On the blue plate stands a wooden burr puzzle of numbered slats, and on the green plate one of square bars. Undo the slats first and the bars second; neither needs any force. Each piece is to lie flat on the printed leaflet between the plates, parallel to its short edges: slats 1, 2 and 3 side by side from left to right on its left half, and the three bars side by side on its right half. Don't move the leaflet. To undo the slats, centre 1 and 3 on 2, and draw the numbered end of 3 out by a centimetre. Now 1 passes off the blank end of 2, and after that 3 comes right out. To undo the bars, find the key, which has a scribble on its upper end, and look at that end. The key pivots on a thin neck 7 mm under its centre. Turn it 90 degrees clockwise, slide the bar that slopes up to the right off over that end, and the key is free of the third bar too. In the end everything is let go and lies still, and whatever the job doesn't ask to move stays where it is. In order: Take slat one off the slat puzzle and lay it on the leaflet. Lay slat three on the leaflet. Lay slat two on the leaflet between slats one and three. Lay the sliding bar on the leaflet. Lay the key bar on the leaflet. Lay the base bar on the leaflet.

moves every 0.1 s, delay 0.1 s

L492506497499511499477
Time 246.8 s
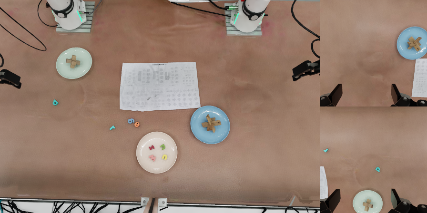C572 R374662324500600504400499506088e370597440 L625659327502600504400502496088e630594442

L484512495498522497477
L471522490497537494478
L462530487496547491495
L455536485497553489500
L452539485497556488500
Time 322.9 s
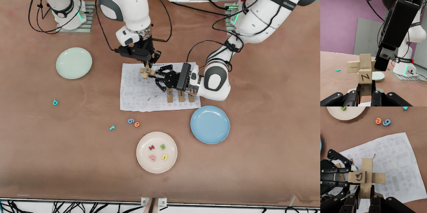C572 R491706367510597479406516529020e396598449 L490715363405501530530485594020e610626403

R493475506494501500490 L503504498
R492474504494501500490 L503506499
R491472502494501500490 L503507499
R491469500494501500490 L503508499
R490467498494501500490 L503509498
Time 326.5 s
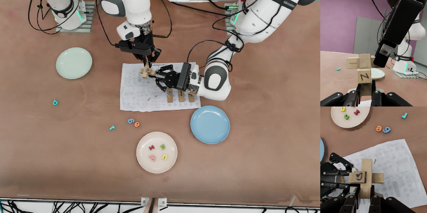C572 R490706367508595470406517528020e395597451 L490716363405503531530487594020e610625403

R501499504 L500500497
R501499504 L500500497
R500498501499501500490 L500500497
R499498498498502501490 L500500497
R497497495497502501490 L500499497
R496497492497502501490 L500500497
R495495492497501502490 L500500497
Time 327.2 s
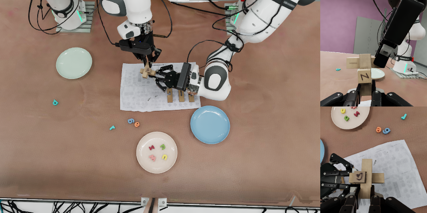C572 R491706367508594468406518529020e395597452 L490716363405502531530487595020e610625403

R494493492497501502490
R493490493497501502490
R492488493497501502490
R491485494496502502490
R490482494496502502490 L501502501
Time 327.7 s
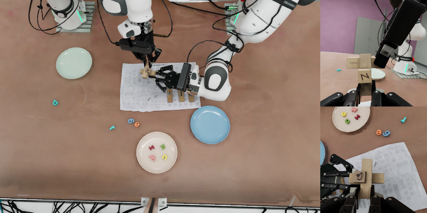C572 R490705367507593465406518529020e395597452 L490715362405502530530487595020e611625403

R489479494496502502490 L501503501
R488476494497501502490 L501503501
R487473494497501502490 L501504501
R487470494498501502490 L501506501
R486468494498501502490 L502506501
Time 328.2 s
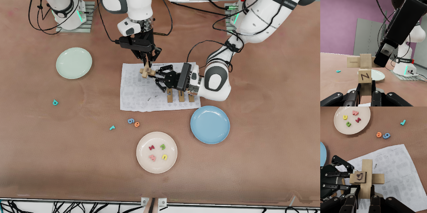C572 R490703366507593463406518529020e394597453 L490715362405501530530486594020e611626403

R485470495499501503490 L501503501
R486479496499501503490 L499498501
R488487496500500503490 L499495501
R490493496501500503490 L499494501
R490496496501500504490 L499494502
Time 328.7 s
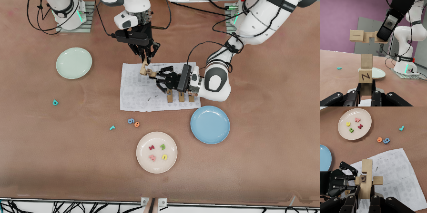C572 R489695366507592461407520530020e391595455 L491717362404502529529484594020e611626402

R490497496501500504490 L499494502
R490496496501500503490 L499496502
R492495496 L499498503
R495495496 L500501503
R497496497 L500502503
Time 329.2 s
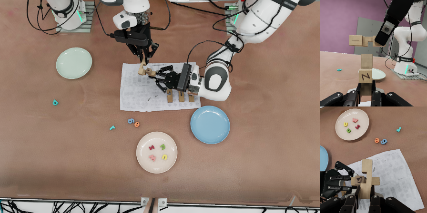C572 R487695366505592461406517530020e391595456 L490715362405502530529486595020e611626403

R500498498 L501502503
R501499499 L501502502
R502501499 L501502502
R502501500
R503502501
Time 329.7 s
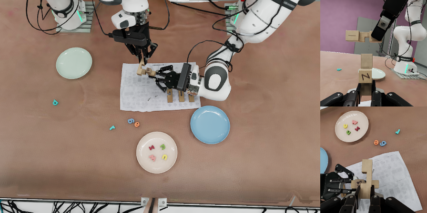C572 R486694365504592461406517530020e390595456 L490716362405502530529486595020e610626403

R503502501
R503502501
R502502500
R502501499
R501501499
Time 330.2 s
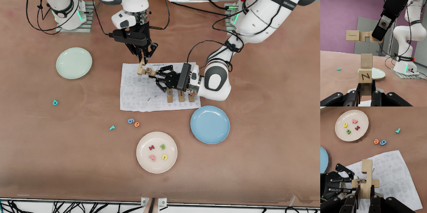C572 R486694365505592461406517530020e390595456 L490716363405502530529486595020e610626403

R501501499
R501502499
R501502499
R501502499
hold
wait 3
